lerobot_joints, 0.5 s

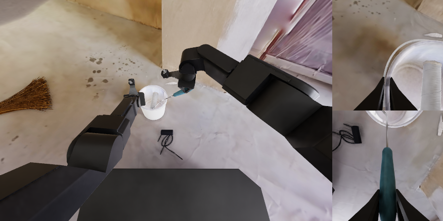R joints -53 6 58 -43 -29 48 73, 637 -66 294, 4 -6 -100, 98 -17 5, 24. L joints 33 1 -5 23 9 5 -11, 693 184 148, 70 2 -71, 8 -99 5, 8. Torso joints 300. Base. Camera 219 26 826, 50 0 -87, 0 -100 0
{"right_j1.pos": -52.9, "right_j2.pos": 5.8, "right_j3.pos": 57.9, "right_j4.pos": -42.6, "right_j5.pos": -29.3, "right_j6.pos": 47.6, "right_j7.pos": 73.3, "right_grip.pos": 24, "left_j1.pos": 33.0, "left_j2.pos": 1.3, "left_j3.pos": -4.6, "left_j4.pos": 23.3, "left_j5.pos": 9.0, "left_j6.pos": 5.2, "left_j7.pos": -11.0, "left_grip.pos": 8, "t1.pos": 300.0, "forward.pos": 0.0, "left.pos": 0.0, "turn_left.pos": 0.0}

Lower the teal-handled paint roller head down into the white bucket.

{"right_j1.pos": -54.6, "right_j2.pos": -0.8, "right_j3.pos": 64.7, "right_j4.pos": -33.4, "right_j5.pos": -27.5, "right_j6.pos": 43.8, "right_j7.pos": 71.1, "right_grip.pos": 0, "left_j1.pos": 32.9, "left_j2.pos": 1.1, "left_j3.pos": -4.6, "left_j4.pos": 23.4, "left_j5.pos": 9.0, "left_j6.pos": 5.3, "left_j7.pos": -11.0, "left_grip.pos": 0, "t1.pos": 300.0, "forward.pos": 0.0, "left.pos": 0.0, "turn_left.pos": 0.0}
